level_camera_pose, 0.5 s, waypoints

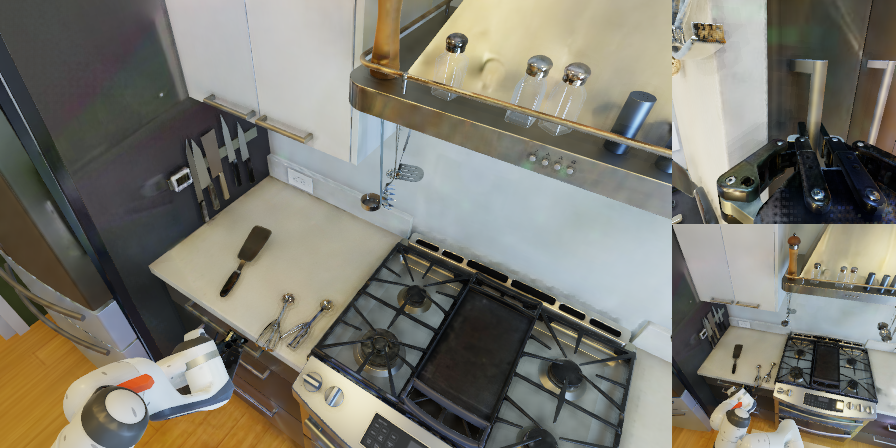R -295 1248 719, 45 61 65, -35 79 -50, 14. Camera 1164, 0 70 71, 100 0 0
R426812430545561565465579450014

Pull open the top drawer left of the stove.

R413812411545561565465579449000
